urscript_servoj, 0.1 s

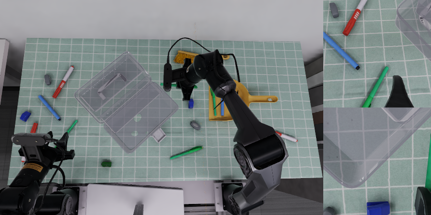R joints 21 115 -96 12 67 -69, 393 -102 121, 5 20 -98, 100 -6 4, 10. L joints -1 34 -25 -5 39 6, 204 285 188, 70 -7 -71, -8 -100 3, 41. Camera 147 12 868, 21 -6 -98, -1 -100 6
servoj([0.3692, 2.0133, -1.6794, 0.2022, 1.1752, -1.2061]) # right
rq_move(231) # right
servoj([-0.0239, 0.5988, -0.4435, -0.0809, 0.6797, 0.0972]) # left
rq_move(151) # left

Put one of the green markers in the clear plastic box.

servoj([0.4111, 1.9451, -1.6418, 0.2094, 1.1835, -1.3149]) # right
rq_move(255) # right
servoj([0.0046, 0.8992, -0.6893, -0.0641, 0.7793, 0.1947]) # left
rq_move(153) # left
